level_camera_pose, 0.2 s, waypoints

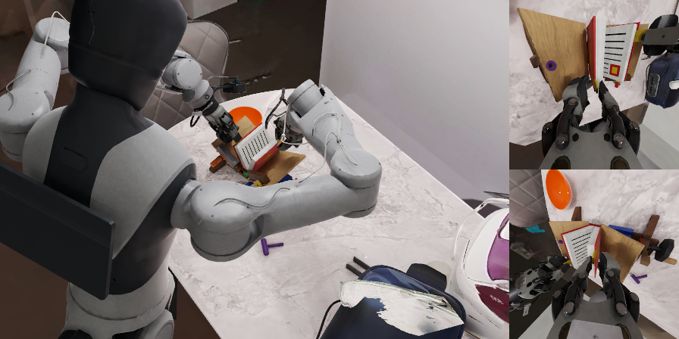R 73 1199 1264, -26 87 42, 67 47 -57, 14. L -55 1209 1289, 55 83 -9, 58 -47 -66, 15. Camera 1398, 0 72 69, 100 0 0
R518800566474587542567547443014 L486802572555583491558453434015

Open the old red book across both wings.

R522803562472586543567549445014 L482805577554584493560456433014
